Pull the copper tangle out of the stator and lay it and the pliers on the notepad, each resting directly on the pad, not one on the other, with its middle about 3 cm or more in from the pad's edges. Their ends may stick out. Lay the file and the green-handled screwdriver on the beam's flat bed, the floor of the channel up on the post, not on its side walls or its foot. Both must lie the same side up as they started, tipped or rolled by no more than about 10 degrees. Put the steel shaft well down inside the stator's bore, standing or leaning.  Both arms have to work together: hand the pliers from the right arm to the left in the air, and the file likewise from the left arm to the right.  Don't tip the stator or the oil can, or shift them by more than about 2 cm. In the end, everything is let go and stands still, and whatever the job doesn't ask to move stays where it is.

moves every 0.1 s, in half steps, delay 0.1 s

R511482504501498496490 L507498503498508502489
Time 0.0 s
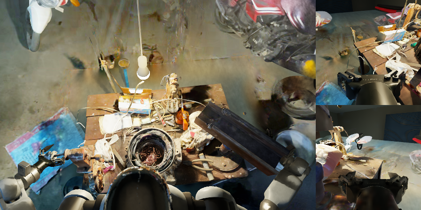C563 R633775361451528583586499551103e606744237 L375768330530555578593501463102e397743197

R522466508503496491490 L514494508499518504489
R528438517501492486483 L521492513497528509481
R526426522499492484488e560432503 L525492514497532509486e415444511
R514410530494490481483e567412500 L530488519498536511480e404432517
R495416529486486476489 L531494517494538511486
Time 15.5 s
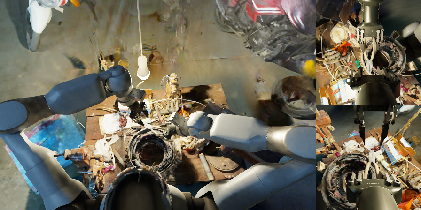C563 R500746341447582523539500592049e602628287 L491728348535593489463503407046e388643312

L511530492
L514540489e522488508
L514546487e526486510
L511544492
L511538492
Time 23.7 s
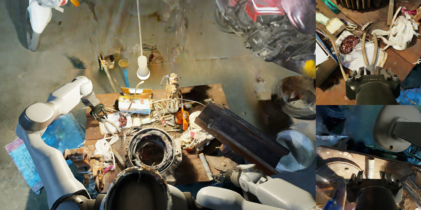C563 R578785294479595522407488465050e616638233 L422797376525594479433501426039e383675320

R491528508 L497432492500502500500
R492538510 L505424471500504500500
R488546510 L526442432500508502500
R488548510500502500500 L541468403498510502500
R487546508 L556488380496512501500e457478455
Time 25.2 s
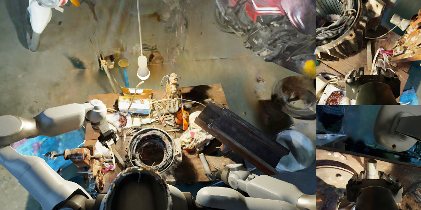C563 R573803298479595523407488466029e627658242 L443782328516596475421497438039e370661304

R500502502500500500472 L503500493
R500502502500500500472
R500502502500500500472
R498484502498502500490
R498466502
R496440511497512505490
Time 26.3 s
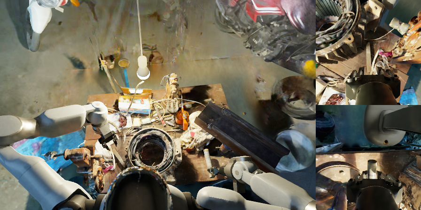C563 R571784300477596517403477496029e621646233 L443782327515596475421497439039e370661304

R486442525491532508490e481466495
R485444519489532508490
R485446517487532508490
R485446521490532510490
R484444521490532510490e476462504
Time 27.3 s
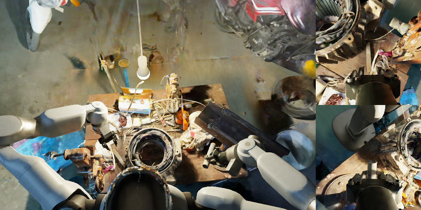C563 R560757306467594508426469560029e610630234 L443782327515596475421497439039e370661304

R476444512482528511490
R475444511480528512490
R471446507478526512490e480476512
R469446508478524514490e489488508
R461446509480524516490
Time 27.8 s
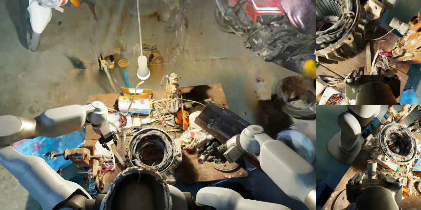C563 R552743307455589498448476582029e604622237 L443782327515596475421497439039e370661304

R459446509480524516490
R453448509479524518490e501500508
R451452511479524520490e513512506
R437452513482522522490
R431456512482522522490
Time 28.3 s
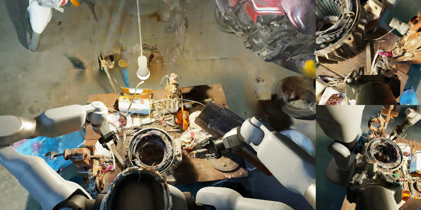C563 R539730308440579493472487595029e604621241 L443782327515596475421497439039e370661304

R415462513482522524490
R403466515482520524490
R389474518486516523490e527522550
R385484519489512518490e530526564
R384494519491506516490
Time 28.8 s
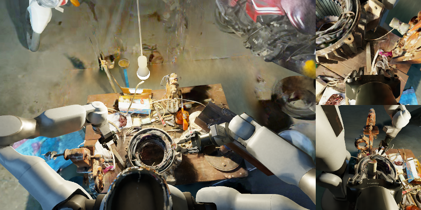C563 R514723314425565495492498600029e605622252 L443782327515596475421497439039e370661304

R386502521494502511490
R396508521497500507490
R406512517499496504490
R424514516e473502588
R434512516e473506576
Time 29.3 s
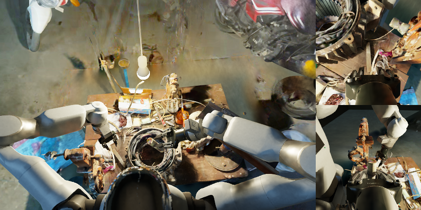C563 R490726319421561494493500600029e602622274 L443782327515596475421497439039e370661304

R450506513
R459504511502496500490
R477502508
R491496506
R496494503
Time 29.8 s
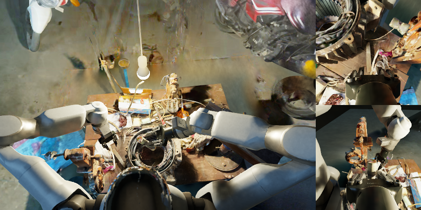C563 R483728321422562493491500600029e597622284 L443782327515596475421497439039e370661304

R496494503
R496494503
R496494503
R496494503
R496496503
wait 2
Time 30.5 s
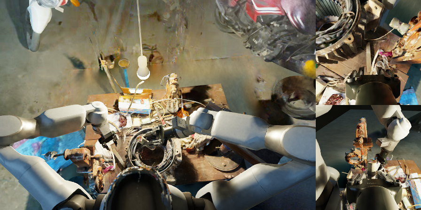C563 R482727321421561493491500600029e597623285 L443782327515596475421497439039e370661304

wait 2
R500516500 L502506500
R500532500 L504512499498500498500
R501560496 L505524493495500497500
R501576496 L507532493
R503596493 L506538491495500497500
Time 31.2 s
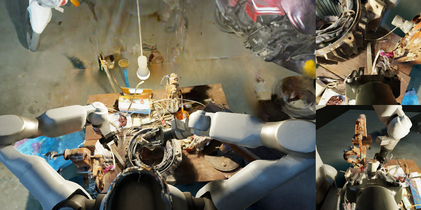C563 R482737322421561494491499600029e595627293 L444786326517595474421497439039e371663306

R503604493497500496490 L508540490
R503608493497500494490e486562580 L506542491498498498500
R501602492497500494490e487566574 L506540489
R497586494497500494490 L504538489498500498500
R497574494497498494490 L504534489
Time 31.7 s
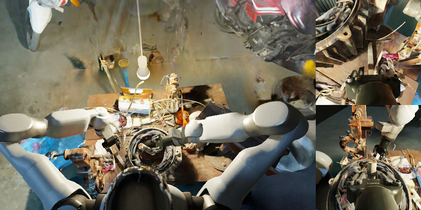C563 R482761322423564494492500600029e591639310 L446795324519594472421498438039e372667309

R497558494 L503526491
R499550496499500496490 L503522491
R497540494 L503516495
R497534494501498496490 L501512496
R499528496 L500506500
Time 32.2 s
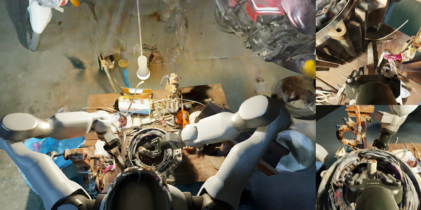C563 R481773322425566494492500600029e587646318 L447800322520594472421498439039e373670311

R499524496499498496490e500520510 L500504500
R499518496e501518508 L500504500498500500461
R497514496 L500504498498500500461
R499508496 L500502498498500500472
R499504496 L500500498500500500485
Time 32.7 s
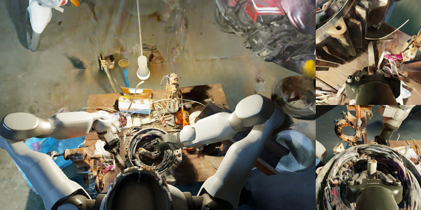C563 R481777322426567494492500600029e586650321 L447800323519594471421497438016e374670311

R499500496 L500500498500500500485
R499500496 L500500500500500500485
R499500496
R499500496
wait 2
R500500498500500500514
R500500498500500500514
R500500498500500500512
R504504499
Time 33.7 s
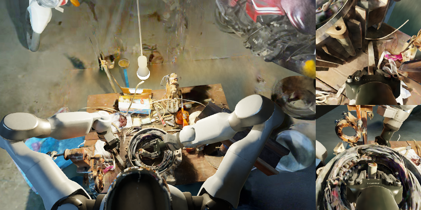C563 R480777321426567493491500600041e586650321 L447801322519594471421497439016e374670311

R504504501
R504504501
R502502500
L498484502
L497468505
L494438513496504499490
L493420518494508499490
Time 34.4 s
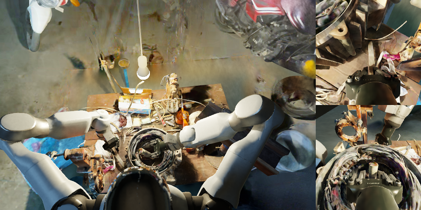C563 R481777321426567493491500600041e586649320 L446794322519593468421495439016e373667310

R508484501500500498500 L488404535491510497490
R514468501499502496500 L486392535487512498490
R515446505500508488500 L492390546487510498490
R511434506498512480500 L503388548487510496490
R514422512498518478500 L525398546493502497490
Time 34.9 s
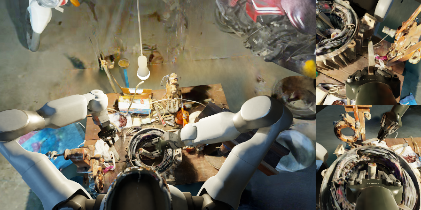C563 R484769322432573496498503600041e588639312 L444768329517587454415490448016e376657309

R526420518498522478500e512420419 L547404546498494498490e547438514
R541418525500526478500e525428404 L573420536504484497490e550430509
R551414534500528480500 L585436533510476500490
R557416536501528484500 L598454523512470500490
R562420540501528486500 L609464517513470502490
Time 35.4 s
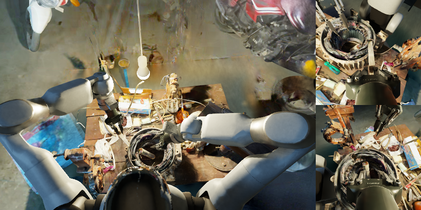C563 R496749329449585509523504597041e591622291 L463749339526589462425493434016e386645312

R561432536502526487500 L608474515513470504490e548458510
R555438535503522491500 L608480515511470504490
R546450528501518494500 L596486513509472506490
R539458525501514496500 L586490513507474507490
R530468519501510496500e476472458 L571492512505478505490
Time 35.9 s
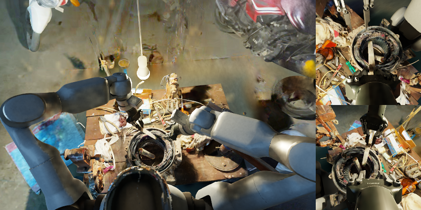C563 R510736336459590517540501592041e593614273 L489745344530593478447497415016e398638315

R523474516502510498500e463466466 L559494512503482504490
R514486510 L545496512502486502490
R505496505 L536498508502490502490
L517498505
Re484490499 L506498501
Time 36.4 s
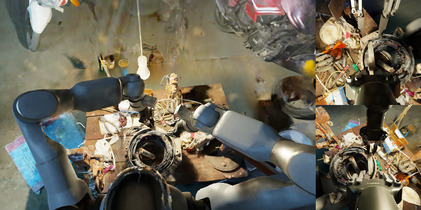C563 R513733338461590519544500590041e589611267 L499745346530594483457497410016e405636317

Re484490499
hold
hold
hold
R494506503
R492514503
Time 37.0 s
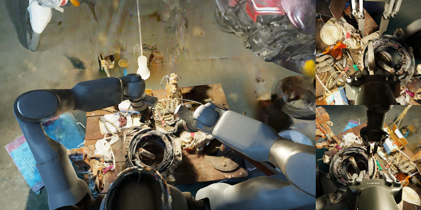C563 R512733338460590519544500590041e587610269 L499745346530594483457497410016e406636318

R489526506
R485534507498498498500e473496543
R483538507e472498550
R485538509
R485536507
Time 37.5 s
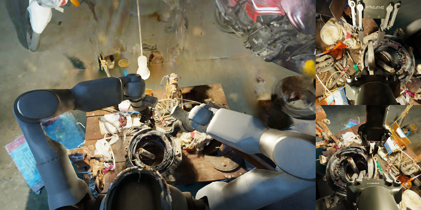C563 R509741340461590519544500590041e583610277 L499745346530594483457497410016e406636318

R487532504
R490522502
R492516501
R494508501
R496504501
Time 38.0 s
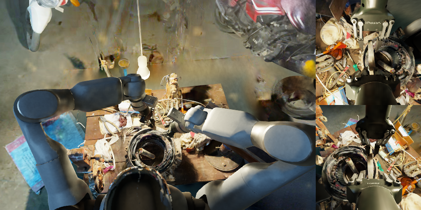C563 R507746341461590518544501590041e581611283 L499744346530594483457497410016e406636317

R498502500500500500460
R498502500500500500460
R498502500500500500471
R498500500500500500487
R500500500500500500487
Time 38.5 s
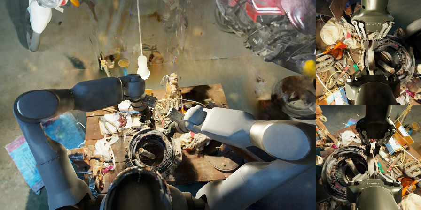C563 R507746341461590518544501590014e581611284 L499745346530594483458497409016e406636317

R500500500500500500487
hold
L502500500500500500525
L502500500500500500525
L500500500500502500522
L500500500500500500507
L500502502
hold
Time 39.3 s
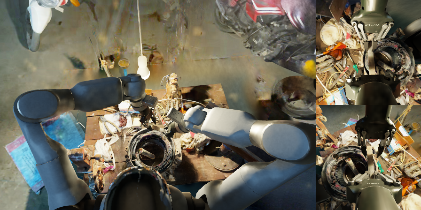C563 R507746341461590518544501590014e581611284 L500744346531594483457497410040e406636317

hold
hold
L489482506
L479462510
L453448519502502500500
L429450521504506499500
